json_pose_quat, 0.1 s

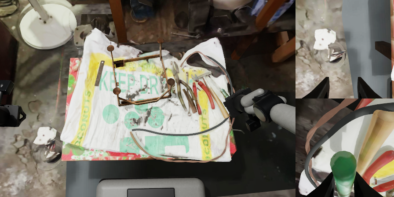R 468 -312 71, 45 3 -89, -47 86 -21, 20. L 400 454 132, 27 -1 -96, -6 -100 0, 29. Camera 183 13 833, 37 -1 -93, -2 -100 0
{"right": {"position": [0.468, -0.312, 0.071], "rotation": [0.227, -0.261, 0.937, -0.049], "gripper": 0.020}, "left": {"position": [0.400, 0.454, 0.132], "rotation": [0.003, 0.990, -0.031, 0.134], "gripper": 0.029}}

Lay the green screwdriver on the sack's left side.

{"right": {"position": [0.485, -0.292, 0.081], "rotation": [0.246, -0.249, 0.936, -0.045], "gripper": 0.000}, "left": {"rotation": [0.003, 0.991, -0.031, 0.134], "gripper": 0.030}}
